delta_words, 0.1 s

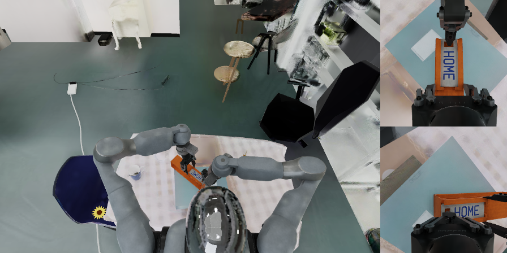R 90 1076 477, -24 95 20, -72 -31 62, 0. L 19 1073 539, 20 97 -16, -65 1 -76, 60. Camera 1258, 1 78 63, 100 -1 0

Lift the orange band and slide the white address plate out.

R right 10 down 2 near 8 tipaway 0 L right 0 tipaway 0 close 41
